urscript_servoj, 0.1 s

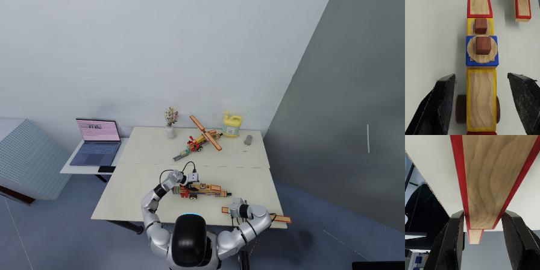R joints -87 -78 114 -35 11 74 50, 191 -308 51, -4 -50 -86, 100 -8 0, 31. L joints -75 45 -47 4 -34 44 -64, 311 2 152, -2 -71 -70, -100 2 1, 51. Camera -57 -44 1066, 65 2 -76, 3 -100 -1
servoj([-1.5174, -1.3530, 1.9893, -0.6038, 0.1877, 1.2997, 0.8813]) # right
rq_move(159) # right
servoj([-1.3032, 0.7925, -0.8176, 0.0777, -0.5963, 0.7642, -1.1161]) # left
rq_move(98) # left

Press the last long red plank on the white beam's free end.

servoj([-1.4902, -1.3480, 1.9783, -0.5969, 0.1964, 1.3044, 0.8640]) # right
rq_move(255) # right
rq_move(97) # left
